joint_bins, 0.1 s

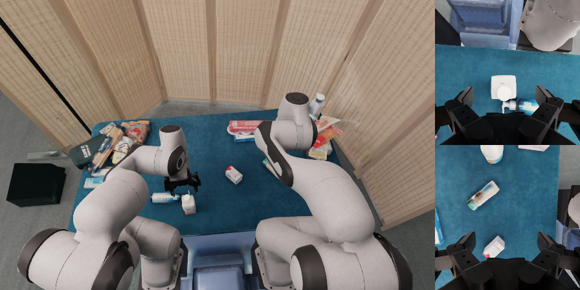R joints 1 -40 0 -154 -1 113 46, 325 -244 302, -3 -1 -100, -100 -2 3, 85. L joints -15 -38 -5 -167 -13 111 114, 204 143 201, -34 -6 -94, -16 99 0, 84. Camera -187 -6 1192, 53 1 -84, 0 -100 -1

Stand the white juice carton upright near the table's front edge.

128 128 128 128 128 128 128 255 128 128 128 128 128 128 128 255
